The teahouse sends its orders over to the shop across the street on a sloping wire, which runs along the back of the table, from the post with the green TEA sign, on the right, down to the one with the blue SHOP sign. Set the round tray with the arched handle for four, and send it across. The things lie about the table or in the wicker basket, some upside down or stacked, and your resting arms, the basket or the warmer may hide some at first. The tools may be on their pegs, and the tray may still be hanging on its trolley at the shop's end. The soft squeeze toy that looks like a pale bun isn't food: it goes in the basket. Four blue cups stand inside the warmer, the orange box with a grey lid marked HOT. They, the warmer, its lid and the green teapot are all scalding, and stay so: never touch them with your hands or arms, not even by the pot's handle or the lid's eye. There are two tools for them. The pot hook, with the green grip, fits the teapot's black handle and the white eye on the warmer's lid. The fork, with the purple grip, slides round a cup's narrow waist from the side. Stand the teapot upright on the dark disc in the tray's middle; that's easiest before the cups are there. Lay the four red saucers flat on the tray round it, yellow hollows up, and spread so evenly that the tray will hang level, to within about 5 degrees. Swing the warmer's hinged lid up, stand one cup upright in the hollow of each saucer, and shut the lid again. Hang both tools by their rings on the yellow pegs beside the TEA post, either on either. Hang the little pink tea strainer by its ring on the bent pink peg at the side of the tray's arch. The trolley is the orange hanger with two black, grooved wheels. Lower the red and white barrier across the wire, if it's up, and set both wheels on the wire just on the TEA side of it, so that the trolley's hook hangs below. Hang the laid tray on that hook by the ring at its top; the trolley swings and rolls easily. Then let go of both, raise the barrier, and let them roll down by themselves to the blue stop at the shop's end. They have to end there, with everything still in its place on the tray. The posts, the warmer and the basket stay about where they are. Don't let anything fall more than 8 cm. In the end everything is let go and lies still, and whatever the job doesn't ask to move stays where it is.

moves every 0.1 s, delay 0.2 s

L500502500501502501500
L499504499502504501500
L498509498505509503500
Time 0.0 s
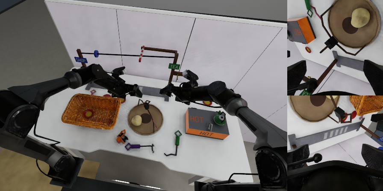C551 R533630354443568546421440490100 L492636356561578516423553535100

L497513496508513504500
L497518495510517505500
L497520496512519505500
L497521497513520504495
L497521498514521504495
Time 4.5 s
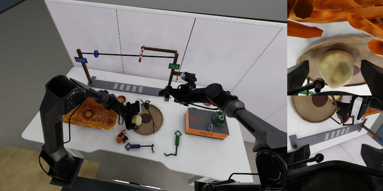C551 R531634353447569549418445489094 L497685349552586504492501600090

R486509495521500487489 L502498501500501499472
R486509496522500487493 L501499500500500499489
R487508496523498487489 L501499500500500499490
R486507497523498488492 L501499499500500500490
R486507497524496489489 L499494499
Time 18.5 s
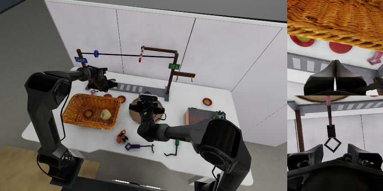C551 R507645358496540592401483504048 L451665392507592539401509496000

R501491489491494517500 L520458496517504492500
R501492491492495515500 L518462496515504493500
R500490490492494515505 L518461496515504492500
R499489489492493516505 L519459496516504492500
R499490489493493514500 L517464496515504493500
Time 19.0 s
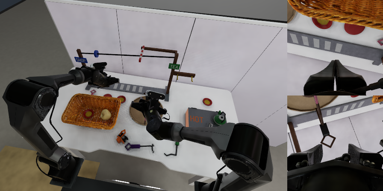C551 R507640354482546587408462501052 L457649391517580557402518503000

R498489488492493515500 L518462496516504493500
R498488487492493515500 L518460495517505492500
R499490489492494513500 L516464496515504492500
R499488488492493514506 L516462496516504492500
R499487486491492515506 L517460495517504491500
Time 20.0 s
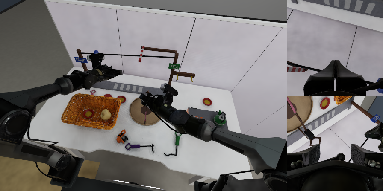C551 R506627347450548573432427501058 L468621389536546581408532523000

R499482481489491516506 L518456492518504489500
R499478479487490518506 L521455484520506488500
R497474478486489520500 L521457477520507488500
R496473478487489518505 L520469468516508489500
R496473479488489517500 L519478462513509490500
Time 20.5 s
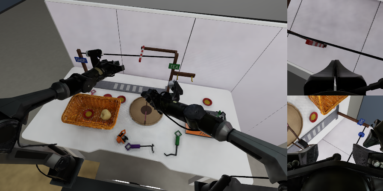C551 R507620342436546562447416507067 L475607385546522586414538536000

R496477481490491514500 L516486463510508492500
R497478482490491512500 L514490462508508492500
R497478483490491511500 L514493460507509492500
R498477482490491511500 L514494457507510493500
R498483485493492508500 L510495468505507495500
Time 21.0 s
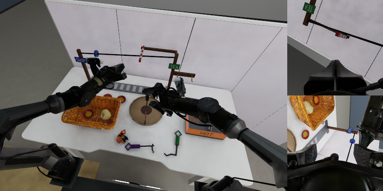C551 R506612337422540548463409516070 L482602370558506582424541551000

R499483484492492508507 L510495468505508494500
R499481484491492508507 L511495464506509494500
R499478482490491509500 L513496458507511493500
R498483485493492507500 L510495469505508494500
R498485486493492506500 L509495469505509494500
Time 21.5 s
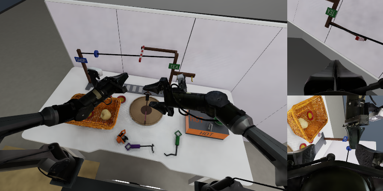C551 R506604332414536536472407526076 L488602354569495572436542564000

R499486486493492506500 L510495465505510494500
R499486486492492506500 L511496461506512494500
R499490489493493504500 L509495469505509495500
R499493491494495503500 L507495474504508495500
R499496493495496503500 L506496476503507496500
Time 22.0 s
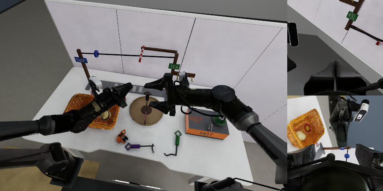C551 R506599329409533527476408531076 L492602342577488562447542574000

R499498494496496502500 L505497478503507496500
R499498494497496502500 L504497481502505497500
R499497495497496502500 L503496485502504497500
R499498495497497502500 L502497487502504498500
R499498496498497501500 L501497490502503498500
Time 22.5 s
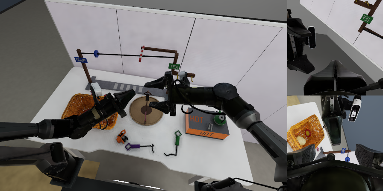C551 R506598328408532524477409533076 L495601334582483554456542579000

R499499496498497501500 L501497489502503498500
R499499496498497501500 L502497488502503498500
R500501496498498501500 L502498489502503498500
R500501497 L500498492502502498500
R500501498 L499498496
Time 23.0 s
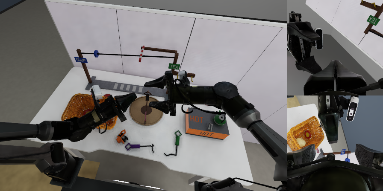C551 R506597327408532523477409534076 L496601330584481551460541582000

R499501498 L499499497
L500500498
L499500498
L499500498
hold
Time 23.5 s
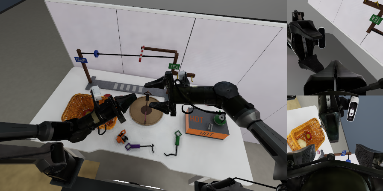C551 R506597327408531521477409534076 L496600329584480550461541582000

hold
hold
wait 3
L499500505499498501500
L497500511499496502500
L493500525497492505500
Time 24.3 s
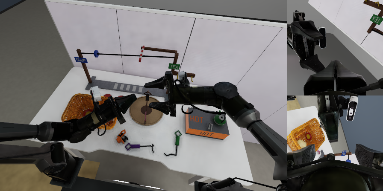C551 R506597327407531521477409535076 L496600329584479550461541583000

L490499536495489507500
L487499543493487508514
L487501544492487509505
L488502539493488509500
L486508537491489510500
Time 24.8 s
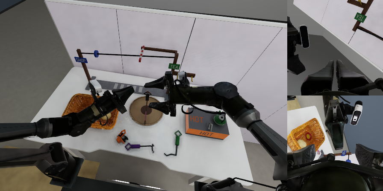C551 R506597327407531521477409535076 L492601342577490563446541573007

L484514537489489512507
L488514529491491510507
L487522524489492511508
L485529523487492513506
L486524519489494511500
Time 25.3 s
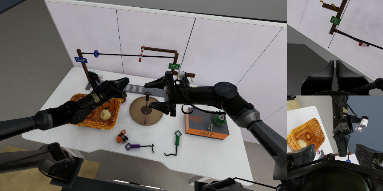C551 R506597327407531521477409535076 L486606355567510573430540559009

L485527519487494511508
L484530520486493512507
L487525516488494510500
L485527516487494511507
L482530519486493512507
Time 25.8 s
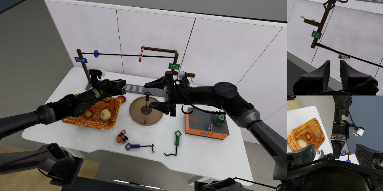C551 R506597327407531521477409535076 L480617361558532575419537546019

L485524516488494509500
L484527516487493510508
L482530518485493510508
L485524515488494508500
L483526515486494509507
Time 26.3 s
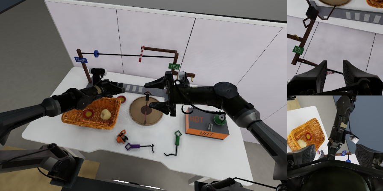C551 R506597327407531521477409535076 L474628367546553572411532533031

L481529517484493510507
L484524514487494508500
L483526514486494509507
L480529517484493510507
L483524515487494508500
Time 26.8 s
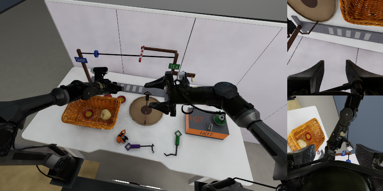C551 R506597327407531521477409535076 L469638372535568564406526523041

L481527514486494508508
L479530516485493508508
L481526514486494507500
L480527514485494508509
L479530516485493509508
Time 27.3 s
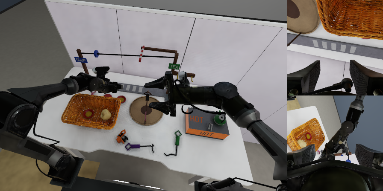C551 R506597327407531521477409535076 L462649378522583552402519511052

L480527515486494508500
L478529515486493507509
L477530516485493507509
L477530515486493507505
L482520509490495505500
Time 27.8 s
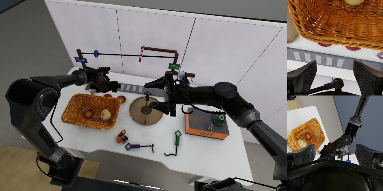C551 R506597327407531521477409535076 L456661384510593536401510502068

L484516507491496504507
L486514508492496504507
L486515508492496504500
L486513506493496503500
L487511505494496503500
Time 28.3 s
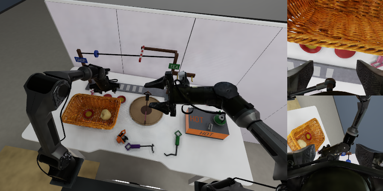C551 R506597327407531521477409535076 L452669388504597526400505497075

L489508504495497503500
L490507503496497502500
L490507503496497502500
L489507504496497502500
L489507504496497502500
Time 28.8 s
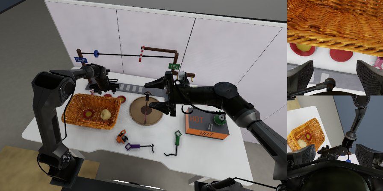C551 R506597327407531521477409535076 L450673390501598521400502494075

L490505502496497502500
L492502500497498502500
L493501499498498502500
L493500500
L494500500
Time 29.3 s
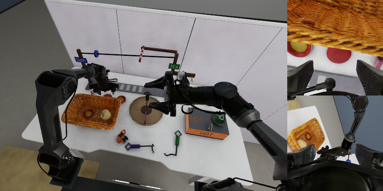C551 R506597327407531521477409535076 L448674391500598518400501494075

L494500500
L495500500
L496500500
L498500500
hold
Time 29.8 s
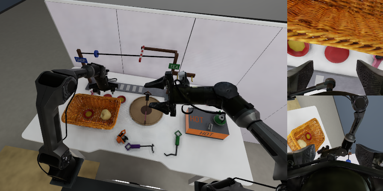C551 R506597327407531521477409535076 L447674391499598517400500492075

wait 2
L500502500
L500504501
L500506502
L500507503
L500506503
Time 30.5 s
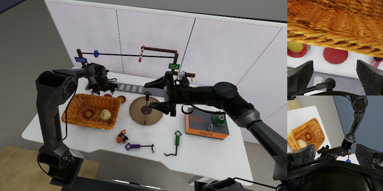C551 R506597327407531521477409535076 L447675391498599516400499492075

L501506505
L501507505
L501507505
L501507505
L501507505
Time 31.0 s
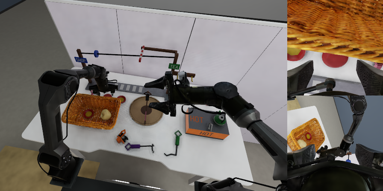C551 R506597327407531521477409535076 L447679391498599516400499492075

L501506505
L501506505
L501507505
L501506506
L501506506
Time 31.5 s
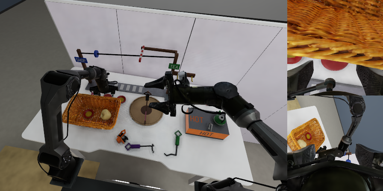C551 R506597327407531521477409535076 L447682392498599515400499492075

L501507506
L501505505
L501505505
L502505504
L502506504
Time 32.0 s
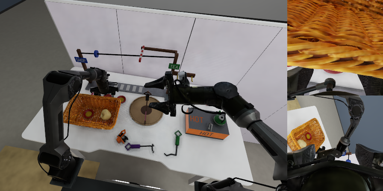C551 R506597327407531521477409535076 L446684392498599515400499492075

L501507504
L501507503
L501507503
L501507502
L501507502
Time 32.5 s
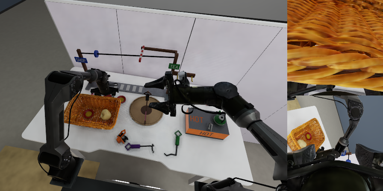C551 R506597327407531521477409535076 L447687393498599516400499492075

L501506501
L501506501
L501504500
L501503500
L501503500
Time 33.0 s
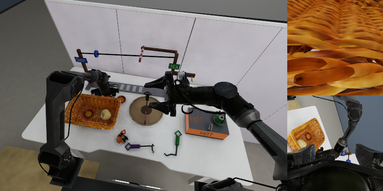C551 R506597327407531521477409535076 L447689394498599517400500492075

L500500500
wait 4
L500502500
L500502500500500500460
L500501500500500500460
L500501499499500500460
L500502499499500500460
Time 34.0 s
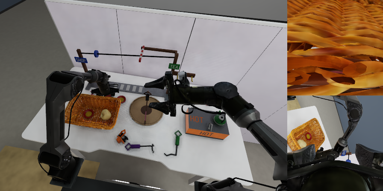C551 R506597327407531521477409535076 L447689394498598518400500492059

L500501499499500500460
L500501499499500500460
hold
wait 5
L500496499
L500491499501500500490
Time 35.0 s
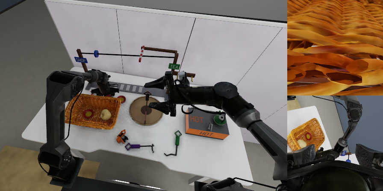C551 R506597327407531521477409535076 L447689394498598517400500492059

L505478497504501499490
L509464494507502498490
L509467496507502498490
L513464496509503496490
L518461494511505495490
L523455493514506494490
L519465497512505495490
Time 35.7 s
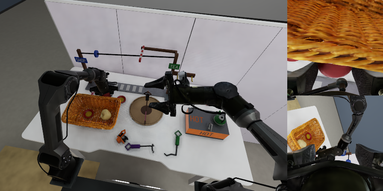C551 R506597327407531521477409535076 L449676391502597525400503494059

L520465497513504494490
L521462495515505494490
L524455494517506493490
L526451494519506491490
L526451494520506491490
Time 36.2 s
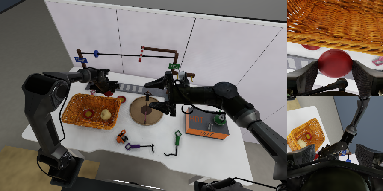C551 R506597327407531521477409535076 L454665388509592538400509500059

L524455494519505491490
L524454493519505490490
L523453493519506490490
L522456493518505491490
L522455493518505490490
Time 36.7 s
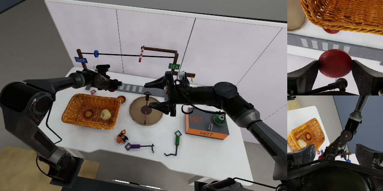C551 R506597327407531521477409535076 L462649385521580556402519509059

L523453492519506489490
L520456493518505490490
L521454492518506489490
L522452490519506488490
L520456491517505490490
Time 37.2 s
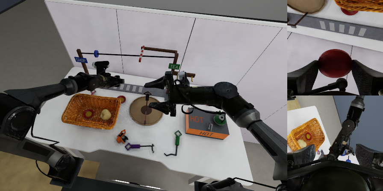C551 R506597327407531521477409535076 L469635383533564569406527520059

L520455491518505489490
L520453490519505488490
L518456490517505489490
L519454489518505488490
L519451488518505487490
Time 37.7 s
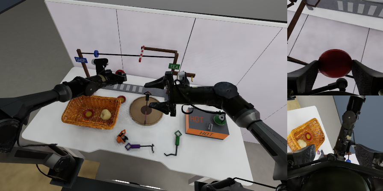C551 R506597327407531521477409535076 L477620379546542578412533533059

L517455489516505488490
L517454486517505487490
L519453482518506485490
L516460483515506488490
L514465474514507488490
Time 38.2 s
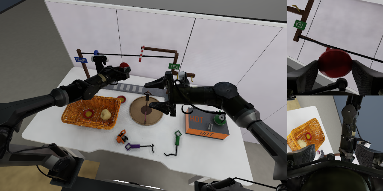C551 R506597327407531521477409535076 L484607376555520581420538546059

L514471464513508487490
L513476466512508489490
L510481464510509490490
L508485459509509490490
L509489453509511490490
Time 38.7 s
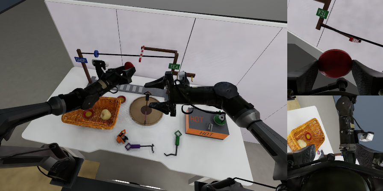C551 R506597327407531521477409535076 L489601366563505577428540557059

L507489463508509492490
L506489464507509492490
L507490459507510491490
L508492454507512490490
L505491463506510491490
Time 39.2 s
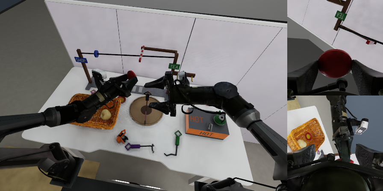C551 R506597327407531521477409535076 L493602351573495568439541568059

L503490468506509492490
L503489470505508493490
L503490471505508493490
L502490475504507494490
L500490479504505494490
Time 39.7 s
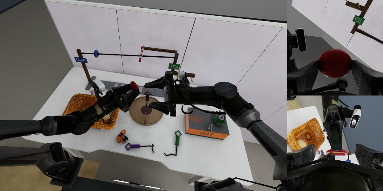C551 R506597327407531521477409535076 L496603338581488558451541577059

L499490483504505494490
L499490485503504495490
R500500499500499500500 L499490486503504495490
L500491485503504495490
L499491485503504495490
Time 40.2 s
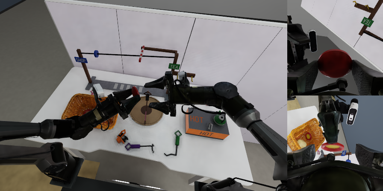C551 R506597327407531521477409535076 L497603333583485553456541580059

L498491487503504495490
L498491491502502496490
L498490493502502496490
L498490493502501496490
L497490494502501496490
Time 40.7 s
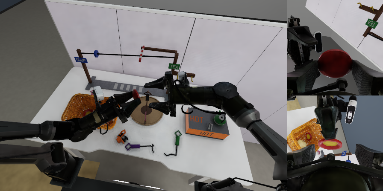C551 R506597327407531521477409535076 L497603331585484551459541581059

L497490495502501496490
L497492497502501496490
L498495497
L499498498
hold
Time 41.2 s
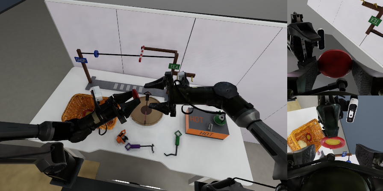C551 R506597326407531520477409535076 L496601330584480550461541582059

hold
hold
hold
hold
hold
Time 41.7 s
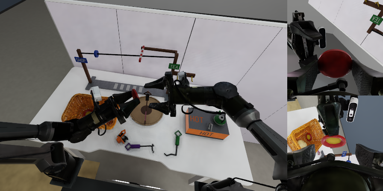C551 R506597326407531520477409535076 L496601329584480550461541583059

R496501501
R491503502
R485505504
R483506505
R484505506
R487504505
R489502504
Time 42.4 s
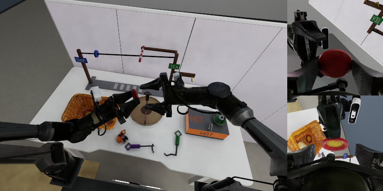C551 R501600327407532519476409535076 L496601329584479550462541583059

R490502504
R490502504501501501500
R490502504
R493501503
R495501502
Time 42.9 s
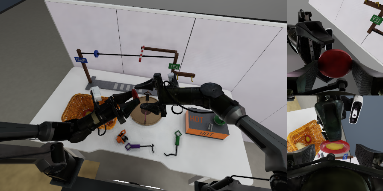C551 R497601328407531520477409535076 L496601329584479550462541583059

R495500502
R496500501
R497499501
R498499501
R498499501
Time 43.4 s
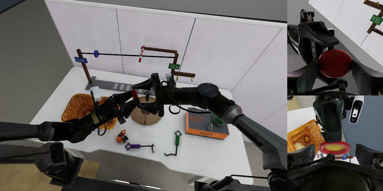C551 R496602329407531520477409535076 L496601329584479550462541583059

R498500501501501500460
R498500501501501500460
R499500501500501500460
R499499500500500500460
R499499500500500500460
